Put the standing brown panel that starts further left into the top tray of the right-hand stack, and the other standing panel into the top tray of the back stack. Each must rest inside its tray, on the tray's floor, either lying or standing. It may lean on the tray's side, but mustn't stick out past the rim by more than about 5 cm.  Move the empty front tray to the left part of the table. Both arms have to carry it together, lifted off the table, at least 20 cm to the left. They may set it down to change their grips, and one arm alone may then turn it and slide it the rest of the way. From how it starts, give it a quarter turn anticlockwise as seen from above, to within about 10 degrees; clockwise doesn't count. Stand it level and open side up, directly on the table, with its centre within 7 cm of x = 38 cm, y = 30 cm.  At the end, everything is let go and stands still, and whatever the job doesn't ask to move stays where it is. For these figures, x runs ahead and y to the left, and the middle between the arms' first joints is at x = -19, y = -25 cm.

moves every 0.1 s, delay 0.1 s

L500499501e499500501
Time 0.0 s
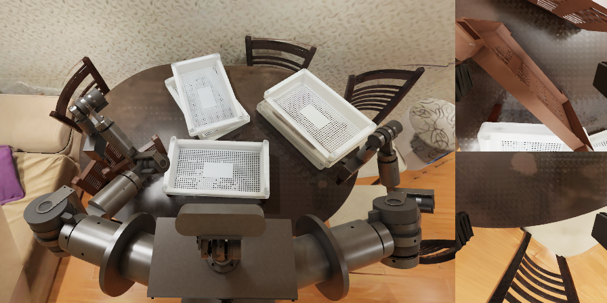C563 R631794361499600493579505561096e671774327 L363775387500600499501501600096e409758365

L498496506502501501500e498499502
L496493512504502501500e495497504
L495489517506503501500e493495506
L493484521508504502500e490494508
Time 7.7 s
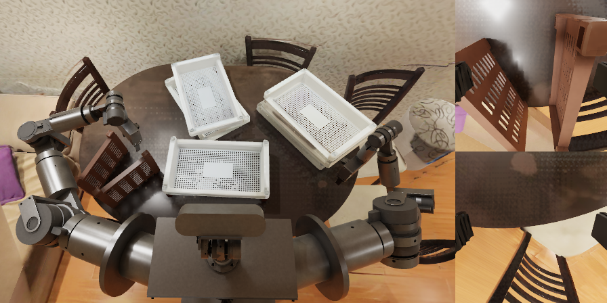C563 R631794361499600493579505561096e671774327 L388771404490600499568506427096e324707375

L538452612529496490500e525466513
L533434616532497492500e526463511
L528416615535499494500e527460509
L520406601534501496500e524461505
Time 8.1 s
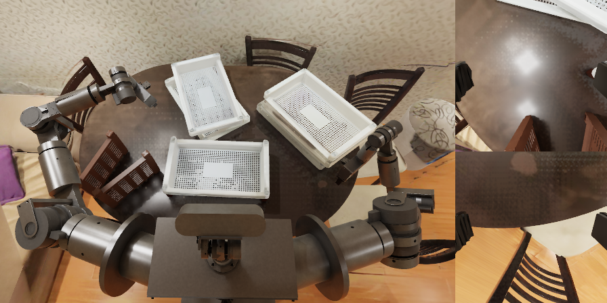C563 R631794361499600493579505561096e671774327 L407742459506587550574530440096e335691380

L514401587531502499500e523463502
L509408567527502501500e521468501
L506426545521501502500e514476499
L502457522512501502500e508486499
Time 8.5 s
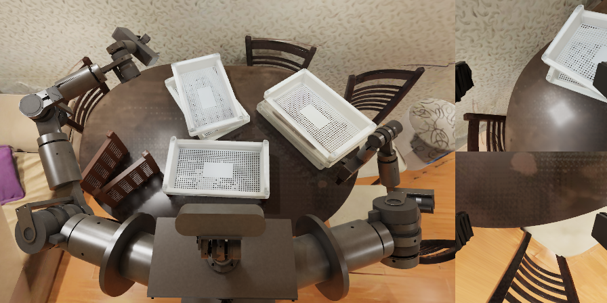C563 R631794361499600493579505561096e671774327 L413704489508559580573551455096e343679381

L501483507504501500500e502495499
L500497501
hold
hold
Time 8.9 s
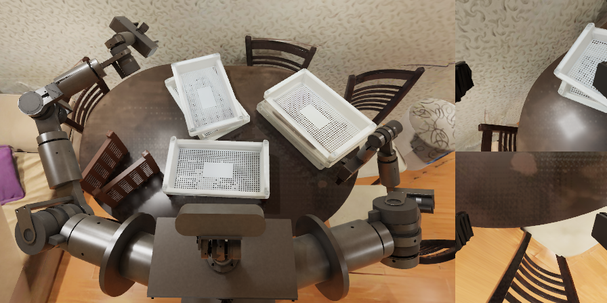C563 R631794361499600493579505561096e671774327 L413699491509557582573552456096e345676380

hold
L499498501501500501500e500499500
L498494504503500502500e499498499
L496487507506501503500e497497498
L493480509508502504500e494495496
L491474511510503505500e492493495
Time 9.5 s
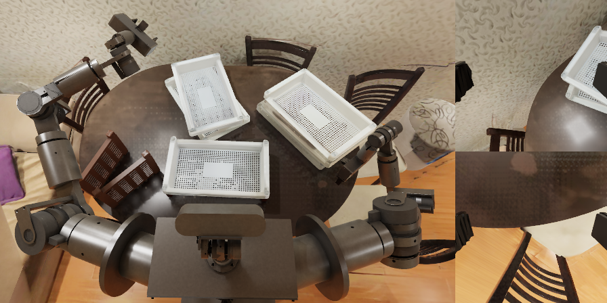C563 R631794361499600493579505561096e671774327 L412695493508551586570558459096e344675380

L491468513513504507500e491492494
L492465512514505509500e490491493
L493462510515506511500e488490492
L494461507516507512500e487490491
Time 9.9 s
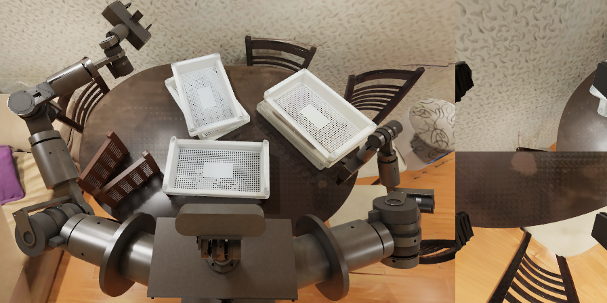C563 R631794361499600493579505561096e671774327 L409679499511531595558575469096e339671377

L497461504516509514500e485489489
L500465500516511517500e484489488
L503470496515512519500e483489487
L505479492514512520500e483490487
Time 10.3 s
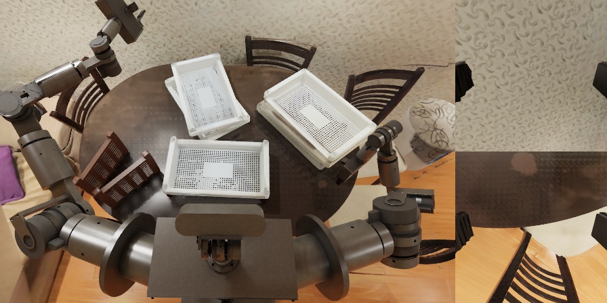C563 R631794361499600493579505561096e671774327 L410665499520512597536591481096e333667373

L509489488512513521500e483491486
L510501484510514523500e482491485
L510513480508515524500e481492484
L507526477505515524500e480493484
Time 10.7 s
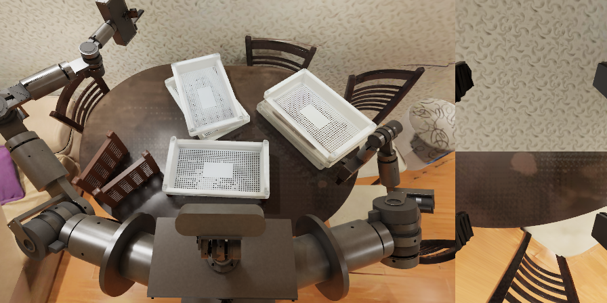C563 R631794361499600493579505561096e671774327 L415664492541505591496600496096e324662366

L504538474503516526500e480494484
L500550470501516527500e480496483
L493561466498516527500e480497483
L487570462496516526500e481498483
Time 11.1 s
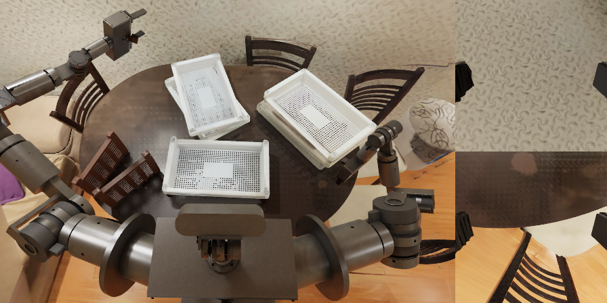C563 R631794361499600493579505561096e671774327 L416682480557521580460592504096e317660361

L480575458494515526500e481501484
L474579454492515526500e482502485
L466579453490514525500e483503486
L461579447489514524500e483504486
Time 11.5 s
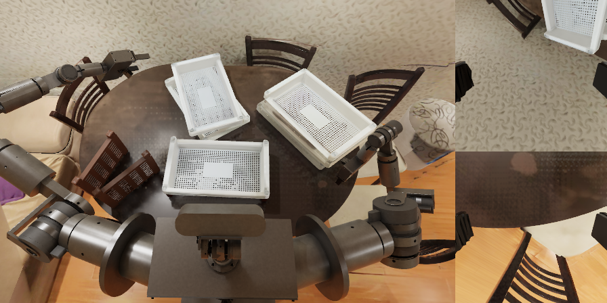C563 R631794361499600493579505561096e671774327 L406717461559552561428569511096e309660354

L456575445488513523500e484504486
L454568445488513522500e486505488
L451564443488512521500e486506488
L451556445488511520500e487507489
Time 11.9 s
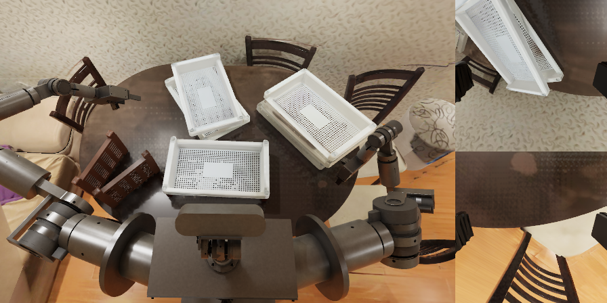C563 R631794361499600493579505561096e671774327 L386750436545581538411541518096e302662349

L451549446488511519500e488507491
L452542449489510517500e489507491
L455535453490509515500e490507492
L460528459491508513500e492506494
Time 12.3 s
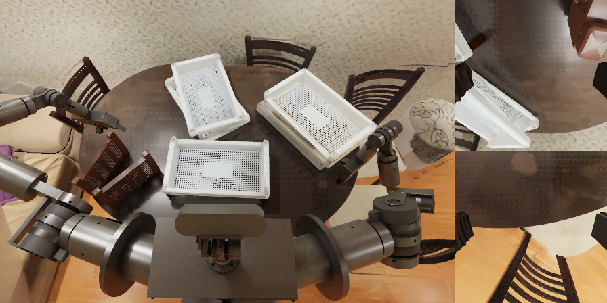C563 R631794361499600493579505561096e671774327 L361773411521597515406516530096e297666345

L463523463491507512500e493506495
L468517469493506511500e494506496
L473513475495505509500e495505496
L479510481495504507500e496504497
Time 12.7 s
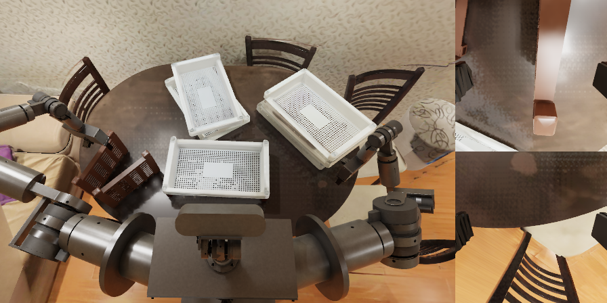C563 R631794361499600493579505561096e671774327 L346781397505600503408503538096e294668343

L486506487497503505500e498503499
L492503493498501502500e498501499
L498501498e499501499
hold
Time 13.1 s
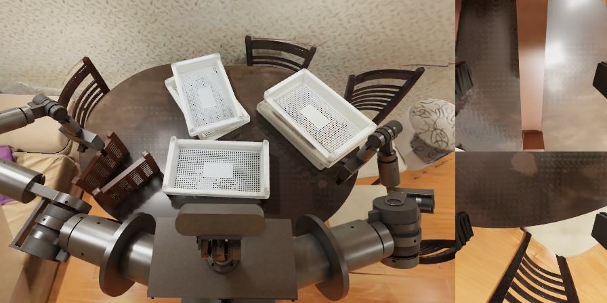C563 R631794361499600493579505561096e671774327 L342783394500600500408500540096e293669342

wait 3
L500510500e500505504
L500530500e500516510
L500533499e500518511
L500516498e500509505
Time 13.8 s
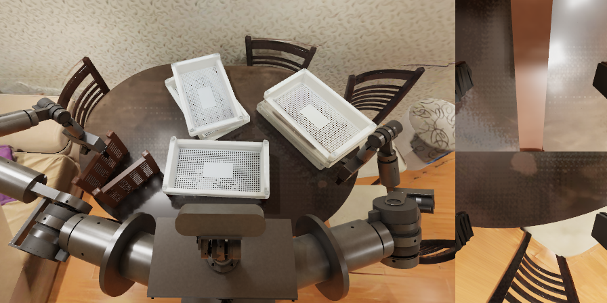C563 R631794361499600493579505561096e671774327 L342792394500600500408500540096e293673344

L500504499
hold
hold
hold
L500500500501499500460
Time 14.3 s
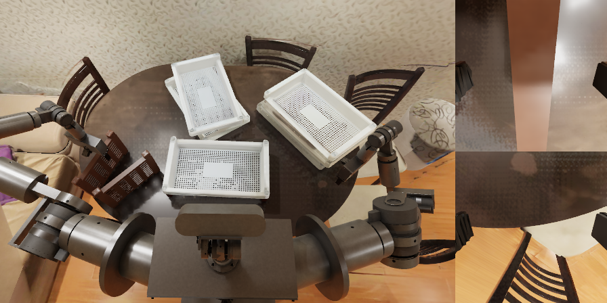C563 R631794361499600493579505561096e671774327 L342793394500600499408501540096e293674345

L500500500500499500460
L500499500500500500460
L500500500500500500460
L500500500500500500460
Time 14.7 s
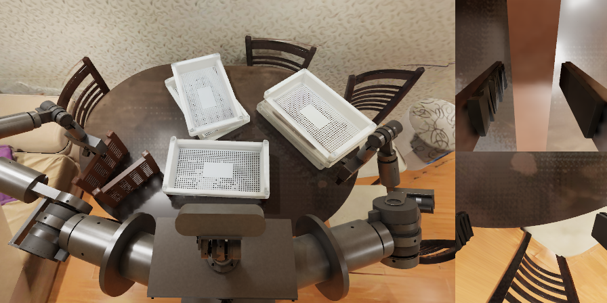C563 R631794361499600493579505561096e671774327 L342793394500600500408500539034e293674345

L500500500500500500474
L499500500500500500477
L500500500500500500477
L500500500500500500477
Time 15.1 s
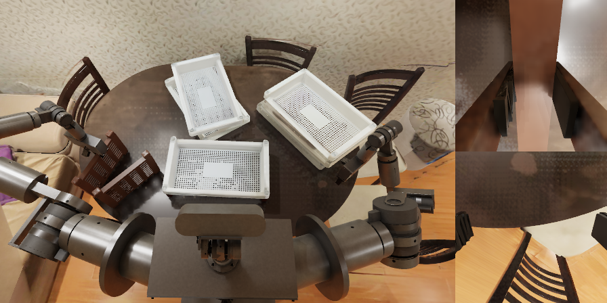C563 R631794361499600493579505561096e671774327 L342793394500600500408500540024e293674345

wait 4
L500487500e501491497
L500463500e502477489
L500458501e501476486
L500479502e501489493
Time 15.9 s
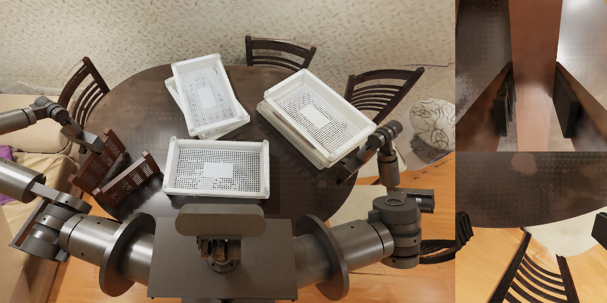C563 R631794361499600493579505561096e671774327 L342781394500600499408500540024e294669342

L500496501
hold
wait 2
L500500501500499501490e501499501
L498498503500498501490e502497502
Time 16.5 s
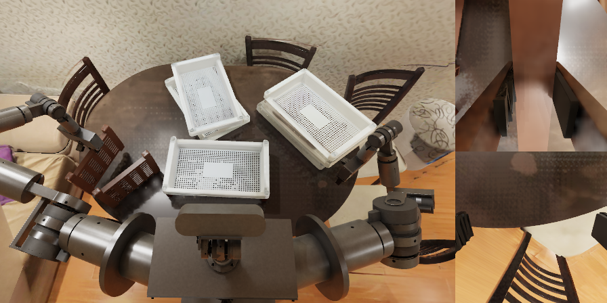C563 R631794361499600493579505561096e671774327 L342780394500600500408500539024e294666341

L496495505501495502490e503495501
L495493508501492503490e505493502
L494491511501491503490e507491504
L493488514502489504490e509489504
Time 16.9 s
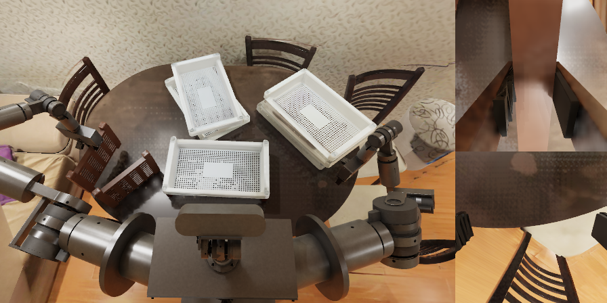C563 R631794361499600493579505561096e671774327 L340777397496600501404496529024e296664342

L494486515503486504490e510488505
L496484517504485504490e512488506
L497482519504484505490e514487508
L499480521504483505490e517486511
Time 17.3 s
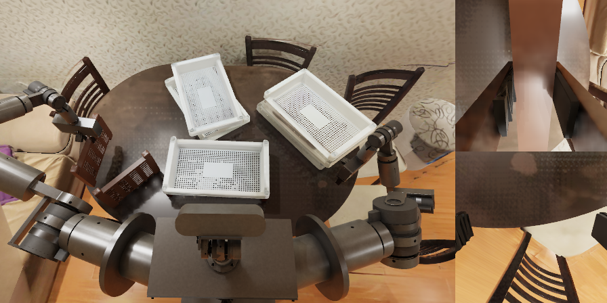C563 R631794361499600493579505561096e671774327 L338771404491599505401490509024e300659344

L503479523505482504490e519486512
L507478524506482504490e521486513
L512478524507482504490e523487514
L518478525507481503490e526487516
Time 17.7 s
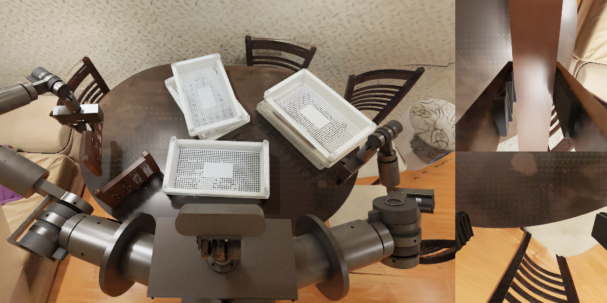C563 R631794361499600493579505561096e671774327 L340762414483598509403485480024e309653349

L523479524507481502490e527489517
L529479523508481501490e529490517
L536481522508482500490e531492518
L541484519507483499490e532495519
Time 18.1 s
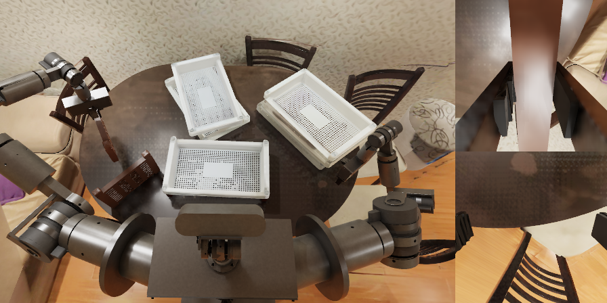C563 R631794361499600493579505561096e671774327 L351752424478596515414488451024e321648355

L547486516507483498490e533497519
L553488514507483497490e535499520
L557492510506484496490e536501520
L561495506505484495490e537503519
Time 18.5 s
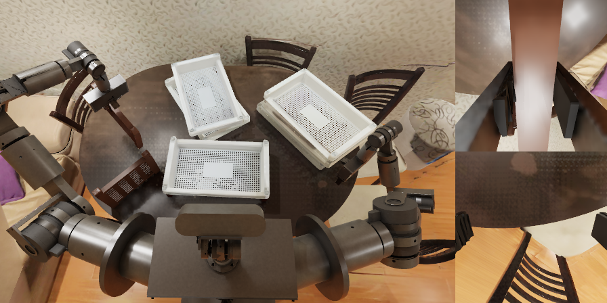C563 R631794361499600493579505561096e671774327 L373746430477596519430498429024e335647363

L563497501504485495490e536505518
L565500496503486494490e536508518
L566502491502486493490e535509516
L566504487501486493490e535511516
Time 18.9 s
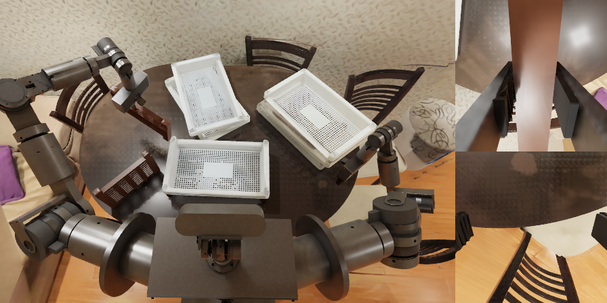C563 R631794361499600493579505561096e671774327 L403744428482597519452509413024e352649371

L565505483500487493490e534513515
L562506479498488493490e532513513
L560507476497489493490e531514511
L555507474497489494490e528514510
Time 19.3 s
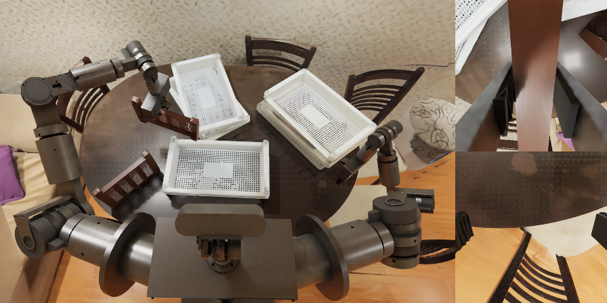C563 R631794361499600493579505561096e671774327 L427746421489598515469511406024e364654375

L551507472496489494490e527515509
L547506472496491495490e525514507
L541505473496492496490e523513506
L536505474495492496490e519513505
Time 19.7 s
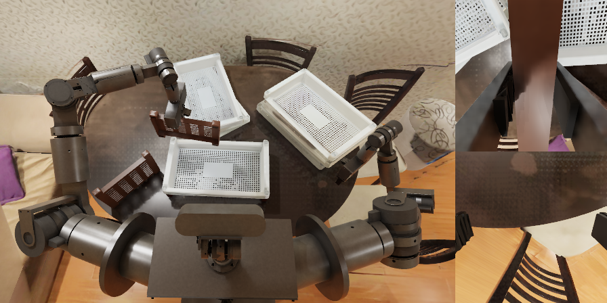C563 R631794361499600493579505561096e671774327 L447748409495600508485508401024e376659378

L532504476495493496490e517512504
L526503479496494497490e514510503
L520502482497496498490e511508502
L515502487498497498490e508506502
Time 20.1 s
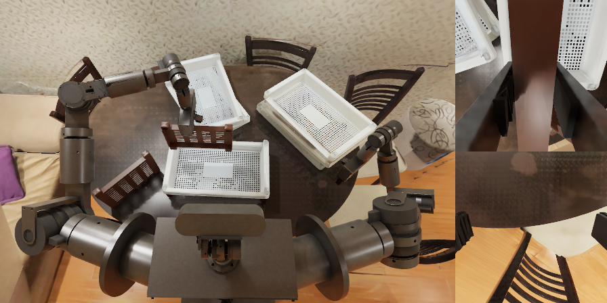C563 R631794361499600493579505561096e671774327 L459749399499600502495502400024e382663380

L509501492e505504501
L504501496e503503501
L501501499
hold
